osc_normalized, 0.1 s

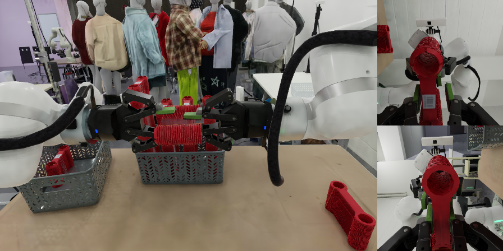R 392 -25 311, 2 100 0, 0 0 -100, 19. L 391 14 316, -3 -100 1, 0 1 100, 37. Camera -40 -44 507, 90 5 -42, 3 -100 -5

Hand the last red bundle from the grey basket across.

[-0.002, -0.064, -0.010, -0.023, 0.001, 0.000, 1.00, 0.013, 0.102, -0.010, 0.023, -0.001, -0.007, -0.47]
